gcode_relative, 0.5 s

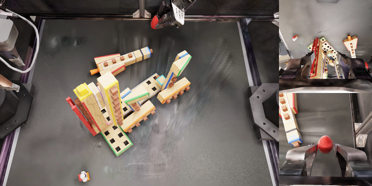R 331 -58 81, -4 69 -72, 100 4 -2, 30. L -12 284 286, 1 -31 -95, 100 2 1, 53. Camera -254 2 729, 41 0 -91, 1 -100 0

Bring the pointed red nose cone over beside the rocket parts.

T1 G91 G1 X-30.7 Y111.5 Z-13.3 A1.1 B0.0 C-0.2 S0.0
T2 G91 G1 X0.0 Y0.0 Z0.0 A0.0 B0.0 C0.0 S53.8
